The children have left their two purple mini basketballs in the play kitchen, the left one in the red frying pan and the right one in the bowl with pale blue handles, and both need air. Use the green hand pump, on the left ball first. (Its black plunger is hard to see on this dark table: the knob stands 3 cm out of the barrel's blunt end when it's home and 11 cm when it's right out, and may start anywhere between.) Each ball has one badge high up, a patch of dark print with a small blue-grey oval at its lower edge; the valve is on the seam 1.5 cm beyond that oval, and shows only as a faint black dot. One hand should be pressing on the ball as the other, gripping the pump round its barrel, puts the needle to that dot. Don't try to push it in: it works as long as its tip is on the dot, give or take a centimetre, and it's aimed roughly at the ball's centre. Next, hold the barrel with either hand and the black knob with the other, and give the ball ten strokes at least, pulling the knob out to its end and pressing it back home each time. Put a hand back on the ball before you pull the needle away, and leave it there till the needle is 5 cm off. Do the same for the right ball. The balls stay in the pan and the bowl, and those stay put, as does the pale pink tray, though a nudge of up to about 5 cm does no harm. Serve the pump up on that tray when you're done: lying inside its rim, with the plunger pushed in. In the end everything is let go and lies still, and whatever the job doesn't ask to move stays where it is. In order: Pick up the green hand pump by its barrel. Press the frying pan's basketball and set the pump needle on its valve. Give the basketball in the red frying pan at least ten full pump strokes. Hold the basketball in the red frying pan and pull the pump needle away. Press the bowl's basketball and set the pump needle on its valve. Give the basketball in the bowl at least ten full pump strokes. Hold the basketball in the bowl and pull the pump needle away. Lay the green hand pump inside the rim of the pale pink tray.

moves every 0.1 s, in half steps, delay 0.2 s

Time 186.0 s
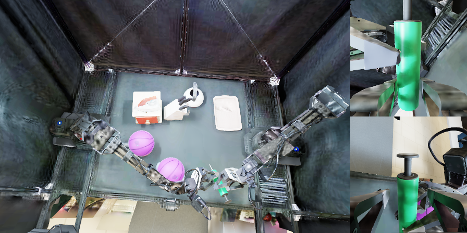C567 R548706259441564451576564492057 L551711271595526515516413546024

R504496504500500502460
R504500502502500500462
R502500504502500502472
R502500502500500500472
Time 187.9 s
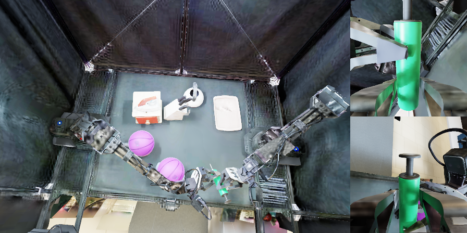C567 R549706259441564450576564492029 L551711271596525515516413546044

hold
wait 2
L482498497
L464492494
R507506516504500496490 L445474490
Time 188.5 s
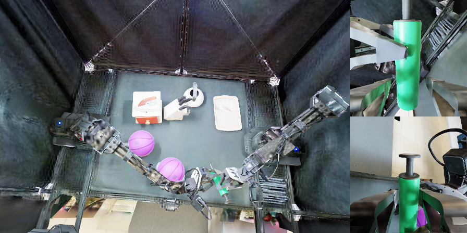C567 R549706259441564450576564492029 L551712272595526516516413546047

R516510533507502491490 L433458484
R522518557509504487490 L437456486
R523522571511506485490 L447458488
R523526579511506483490 L453462493
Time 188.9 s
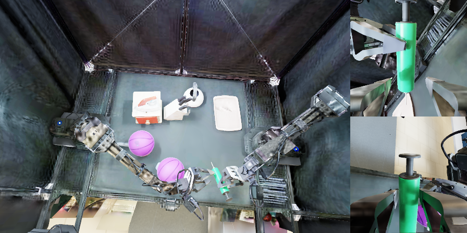C567 R551708263444568453579561495029 L541708270595526516516413546047

R523530579509504483490 L458462497
R523530579509506483490 L458460495
R525530578507506484490 L460458495
R525530576507506484490 L468464494
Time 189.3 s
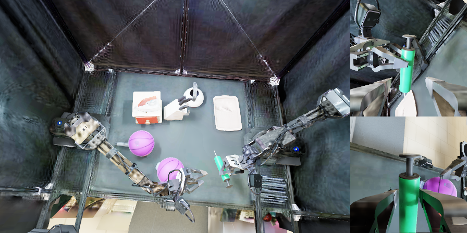C567 R555713277449576460584555498029 L534703270595525516515413547047

R523530577507506484490 L476472496
R525532576509504483490 L480476497
R525532576509504483490 L486482499
R527534576509504483490 L492490499
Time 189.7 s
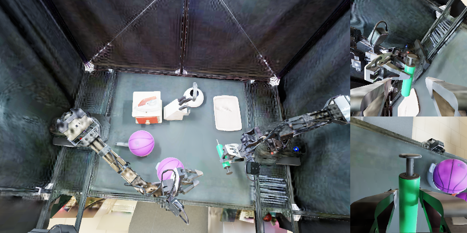C567 R559718291456583466588547500029 L529698269595525516515413547047

R527532576507506482490 L496498496
R527532574507506482490 L496498498
R527534574507506482490 L496496496
R527534574507504482490 L496496496
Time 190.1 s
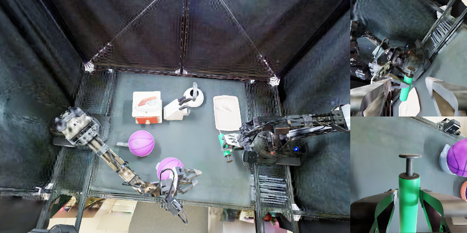C567 R563723305462588472592540501029 L529697269595525516515413547047

R527534576509504483490 L498496496
R529534576509504481490
R529534576509504481490
R529534576509504481490
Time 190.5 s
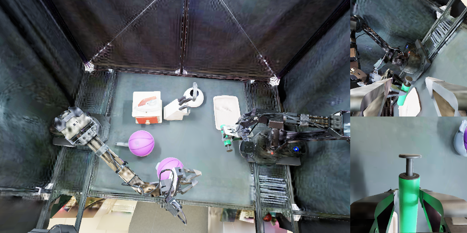C567 R567728318470593479595531501029 L528697269595525516516413546047

R527530578509504483490
R525528578509502483490
R523526579509502483490
R523526579511504483490
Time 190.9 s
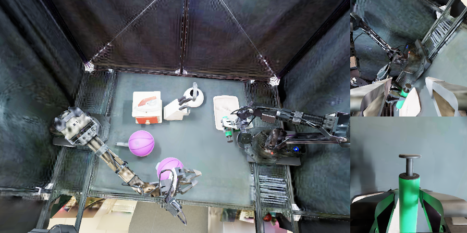C567 R572734330478596484597522501029 L528697269595525516516413546047

R521526581511504483490
R521526581511502483490
R523528579513502483490
R521526571511502485490
